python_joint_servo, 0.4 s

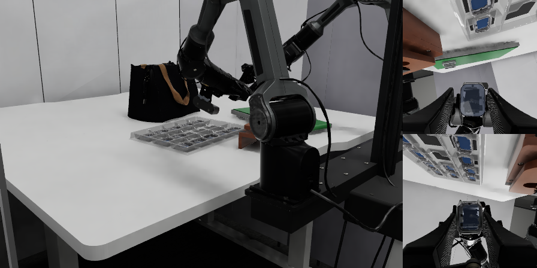R joints 18 111 -63 85 52 37, 349 -13 146, 12 87 -47, -97 1 -24, 37. L joints -15 114 -64 -84 56 -34, 350 18 133, 8 -89 -45, 97 -4 25, 45. Camera -343 810 302, 70 -66 -27, -68 -73 0
right.servo_j([0.321, 1.945, -1.099, 1.479, 0.907, 0.652])
right.gripper.move(0.037)
left.servo_j([-0.267, 1.990, -1.118, -1.465, 0.981, -0.591])
left.gripper.move(0.045)

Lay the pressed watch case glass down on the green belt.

right.servo_j([0.279, 1.810, -1.166, 0.879, 0.878, 0.809])
right.gripper.move(0.031)
left.servo_j([-0.188, 1.967, -1.194, -1.248, 1.049, -0.215])
